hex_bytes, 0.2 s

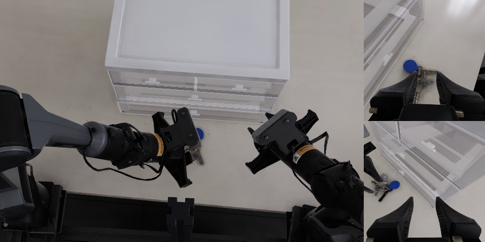R 163 854 299, -41 61 68, 77 -18 62, 40. L 19 923 268, 56 80 21, 36 -1 -93, 32. Camera 978, 0 94 34, 100 0 0

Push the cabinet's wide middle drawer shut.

80080080080080080099785F8227097C680980D585
